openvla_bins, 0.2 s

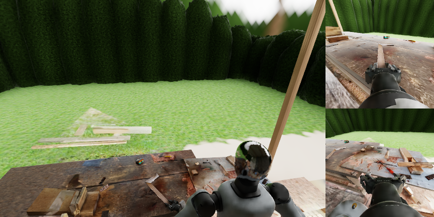R 725 701 1338, -36 26 90, 91 -14 40, 102. L 36 819 1364, -60 11 79, 75 -26 61, 37. Camera 1299, 0 -92 -39

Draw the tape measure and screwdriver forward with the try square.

128 128 128 128 128 128 255 129 122 128 127 128 127 0
